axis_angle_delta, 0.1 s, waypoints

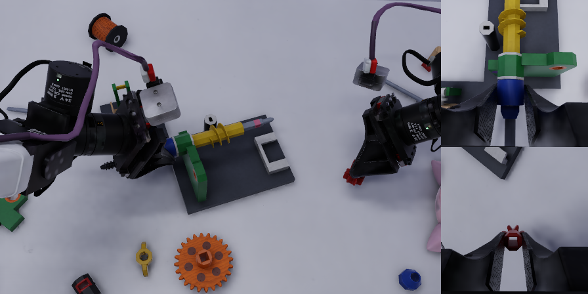R 312 -245 72, 5 69 -72, 73 -52 -45, 20. L 328 60 88, 28 -82 -50, -94 -33 1, 30. Camera 3 12 706, 47 -5 -88, -1 -100 5

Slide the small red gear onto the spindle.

right position: 1.0 1.3 1.0; rotation: 0.04 0.76 -0.65 19.4; gripper: 0.0
left rotation: 0.76 -0.61 0.24 0.6; gripper: 0.1
